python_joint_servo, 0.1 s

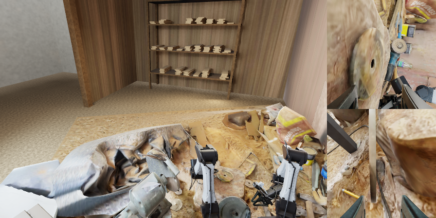R joints -26 119 36 -44 -47 -110, 166 -140 -13, -4 84 -54, 91 -19 -36, 37. L joints 3 117 38 34 66 -47, 354 59 48, 33 -90 -29, 9 -28 96, 46. Camera -621 455 998, 91 -3 -41, -3 -100 0
right.servo_j([-0.460, 2.077, 0.630, -0.768, -0.820, -1.925])
right.gripper.move(0.037)
left.servo_j([0.054, 2.046, 0.667, 0.591, 1.149, -0.817])
left.gripper.move(0.046)

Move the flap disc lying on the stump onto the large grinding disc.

right.servo_j([-0.418, 2.117, 0.623, -0.768, -0.862, -1.917])
right.gripper.move(0.036)
left.servo_j([0.050, 2.056, 0.663, 0.595, 1.158, -0.816])
left.gripper.move(0.045)
